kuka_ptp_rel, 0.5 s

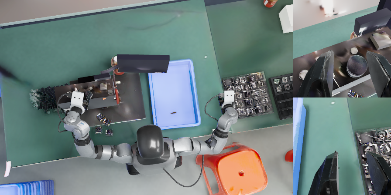R joints 2 -52 -51 -11 20 71 46, 240 -408 149, 76 -6 -65, -8 -100 0, 35. L joints -164 89 -97 22 -46 84 -66, 291 271 422, 80 -31 -51, -37 -93 -2, 41. Camera -73 42 2013, 19 -3 -98, -14 -99 0

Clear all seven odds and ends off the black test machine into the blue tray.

R: GRIP(36.1)
L: PTP_REL {A1 -0.90, A2 1.24, A3 0.05, A4 0.45, A5 1.45, A6 1.98, A7 1.77}
L: GRIP(41.5)
